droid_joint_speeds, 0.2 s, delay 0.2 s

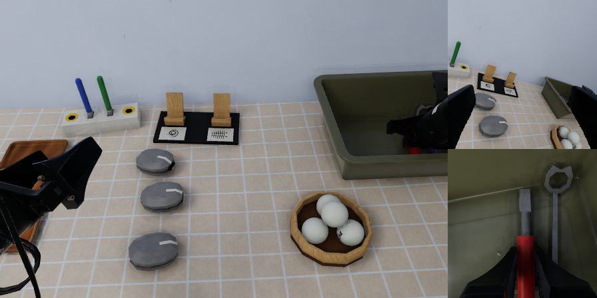R joints -3 127 -81 -3 20 9, 513 -328 23, 49 -5 -87, -14 -99 -2, 20. L joints 7 67 -10 37 -56 -52, 299 215 224, 92 -39 -7, -31 -81 50, 97. Camera 10 27 525, 70 1 -71, -1 -100 -2

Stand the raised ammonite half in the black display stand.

[-0.01, -0.22, -0.11, 0.05, 0.33, -0.06, 0.68, 0.00, 0.00, 0.00, 0.00, 0.00, 0.00, 0.02]
